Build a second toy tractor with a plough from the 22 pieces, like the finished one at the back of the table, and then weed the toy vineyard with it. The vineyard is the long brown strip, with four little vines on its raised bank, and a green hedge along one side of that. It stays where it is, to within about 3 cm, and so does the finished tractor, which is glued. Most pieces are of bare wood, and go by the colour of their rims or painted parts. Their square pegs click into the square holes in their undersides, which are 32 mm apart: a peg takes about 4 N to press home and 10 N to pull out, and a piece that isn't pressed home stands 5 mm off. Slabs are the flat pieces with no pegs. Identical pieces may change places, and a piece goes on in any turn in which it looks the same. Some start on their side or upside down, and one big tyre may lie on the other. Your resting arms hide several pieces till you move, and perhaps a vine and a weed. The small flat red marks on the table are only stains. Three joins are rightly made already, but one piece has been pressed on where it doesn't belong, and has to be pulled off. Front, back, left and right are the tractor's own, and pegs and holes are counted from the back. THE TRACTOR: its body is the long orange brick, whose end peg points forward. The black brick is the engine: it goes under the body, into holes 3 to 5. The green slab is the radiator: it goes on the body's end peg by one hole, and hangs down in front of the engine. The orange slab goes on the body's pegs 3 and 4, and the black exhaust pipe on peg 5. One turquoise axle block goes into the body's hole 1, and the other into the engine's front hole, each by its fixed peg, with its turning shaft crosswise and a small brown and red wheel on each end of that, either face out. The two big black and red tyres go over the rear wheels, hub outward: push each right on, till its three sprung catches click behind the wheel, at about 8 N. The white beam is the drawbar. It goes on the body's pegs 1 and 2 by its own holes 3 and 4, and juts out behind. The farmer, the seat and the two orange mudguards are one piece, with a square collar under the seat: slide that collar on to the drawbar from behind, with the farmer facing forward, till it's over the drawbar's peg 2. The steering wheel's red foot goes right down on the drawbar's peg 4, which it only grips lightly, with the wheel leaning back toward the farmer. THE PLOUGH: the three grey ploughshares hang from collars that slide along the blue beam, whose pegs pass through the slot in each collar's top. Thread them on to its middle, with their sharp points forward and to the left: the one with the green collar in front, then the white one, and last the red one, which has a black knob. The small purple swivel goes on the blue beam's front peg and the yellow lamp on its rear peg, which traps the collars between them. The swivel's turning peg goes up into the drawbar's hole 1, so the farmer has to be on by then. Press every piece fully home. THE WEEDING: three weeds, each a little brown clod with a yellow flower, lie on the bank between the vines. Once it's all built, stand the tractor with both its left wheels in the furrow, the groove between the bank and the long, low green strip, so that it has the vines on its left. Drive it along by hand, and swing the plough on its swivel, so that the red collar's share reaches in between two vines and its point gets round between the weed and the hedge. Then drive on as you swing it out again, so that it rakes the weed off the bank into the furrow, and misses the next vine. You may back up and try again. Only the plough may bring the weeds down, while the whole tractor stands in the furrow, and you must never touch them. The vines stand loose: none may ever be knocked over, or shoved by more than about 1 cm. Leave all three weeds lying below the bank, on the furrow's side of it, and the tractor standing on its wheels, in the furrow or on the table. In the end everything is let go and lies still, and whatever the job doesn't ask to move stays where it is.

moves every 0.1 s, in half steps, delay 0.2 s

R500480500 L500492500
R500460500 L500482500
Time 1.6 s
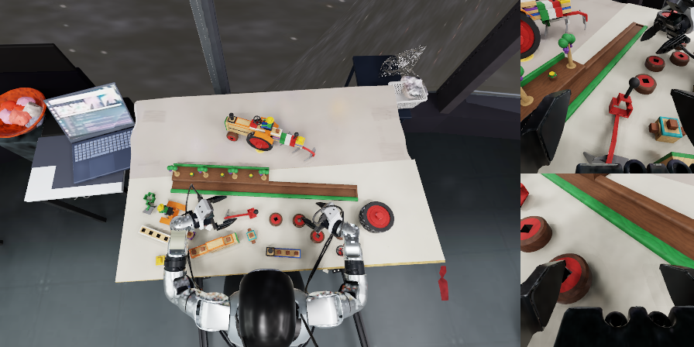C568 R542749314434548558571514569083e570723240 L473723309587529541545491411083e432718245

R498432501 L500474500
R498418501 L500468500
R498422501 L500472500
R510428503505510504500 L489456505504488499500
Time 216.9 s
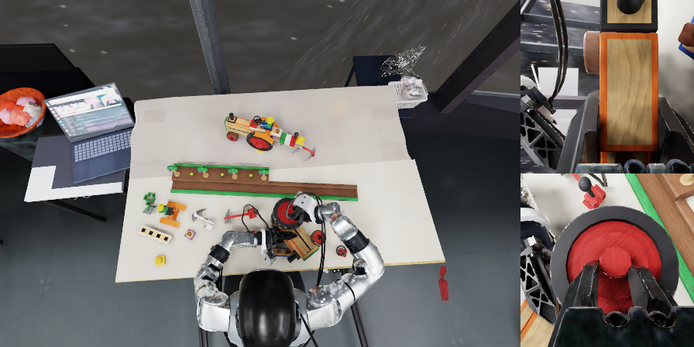C568 R521732307433571519542515590025e576700261 L529741286599512503489598486031e453729254

R501498502502500499490 L498504501
R498494504503500500490 L498506501501498502490
R498492504 L497508500
R498492504 L499508498
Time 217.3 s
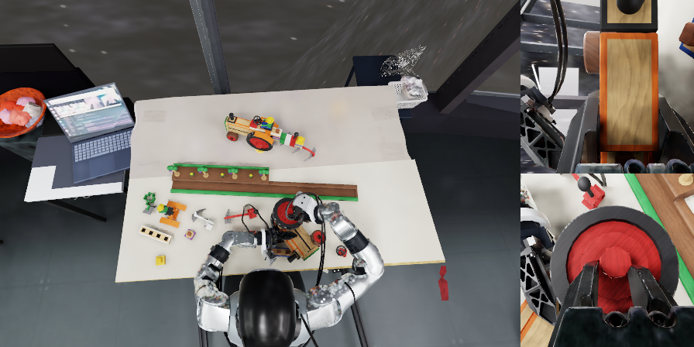C568 R521732307433572520542515590025e575700261 L529741286599511503489598486031e453729254

R500494503 L499508498
R500496503 L498508497
R500496503 L498508497
R500496503 L498508497
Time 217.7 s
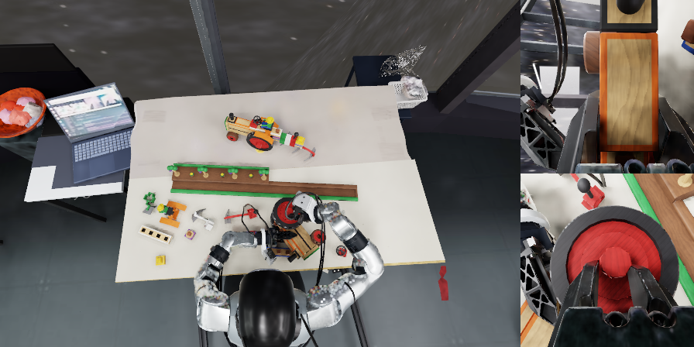C568 R521731307433572520542514590025e575700261 L529741286599511504490599486031e452729254

R501496502 L499508498
R501496502 L499508498
R501496502 L499506498
R500496503 L499506498
R501496502 L499506498
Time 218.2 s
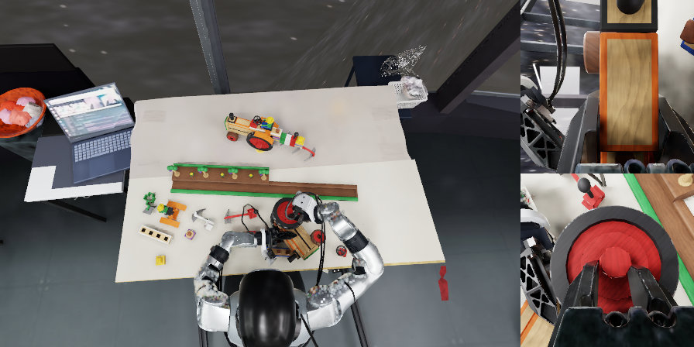C568 R521731307433572520542515589025e575700261 L529741286599511504490599487031e452729254

R501496502 L499506498
R500496503 L499506498
R501496504 L499506498
L500506500
L500504500
L499506498
L499504498
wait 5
R504518492495502496490 L502498499
R510538483487504492490 L502494499499500498490
R514550475480506490490 L502494499
R520562466475506486490 L502492499
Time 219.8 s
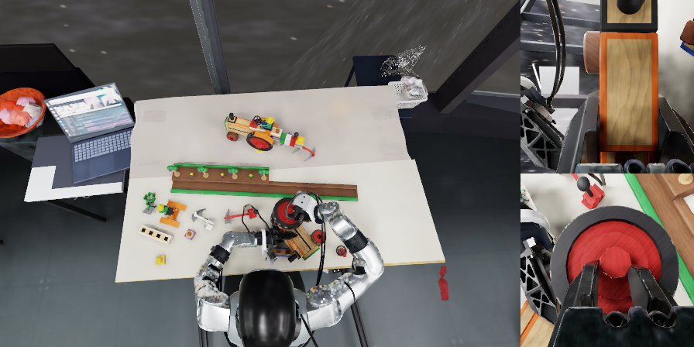C568 R522732307434572520543515589025e575700261 L530741286599512504489598486031e453729254

R523568464475508486490 L502494499
R525572460475510483490 L500494500
R525568462471508481490 L500494500
R526568461463508480490 L501494502
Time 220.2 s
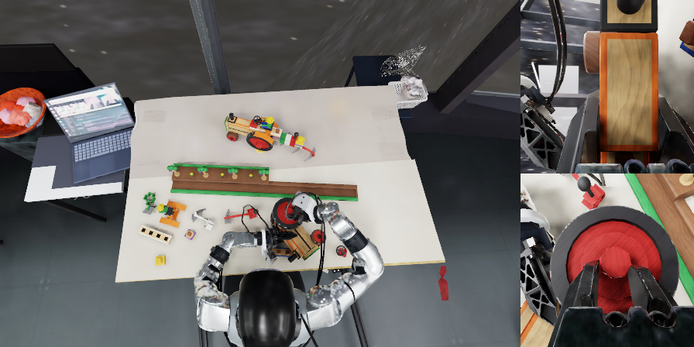C568 R521732307433572520542514590025e575700262 L529741286599511505489598486031e453729253

R526568461465508489490 L501494502
R526568461468510496490 L501496502
R518550470480508497490
R514536478486506495490
